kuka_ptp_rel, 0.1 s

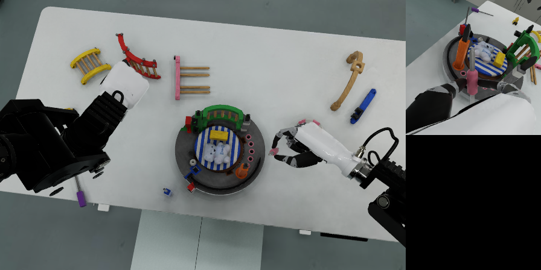R joints 52 -54 1 88 -69 -10 29, 368 -143 79, -20 86 -47, 90 35 27, 13, tips -25 137 200, -32 170 214, -39 127 163, -60 130 156, -82 134 150. L joints -124 18 63 -103 50 12 27, 445 198 121, -1 14 -99, 93 -36 -6, 31, tips 28 113 189, 30 180 200, 37 127 148, 58 132 142, 80 136 135. Camera 184 -1 773, 29 4 -96, 9 -100 -1

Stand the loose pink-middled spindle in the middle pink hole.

R: PTP_REL {A1 -4.82, A2 2.69, A3 4.17, A4 -0.46, A5 3.85, A6 0.71, A7 -1.02}
R: GRIP(0.0)
L: GRIP(35.2)
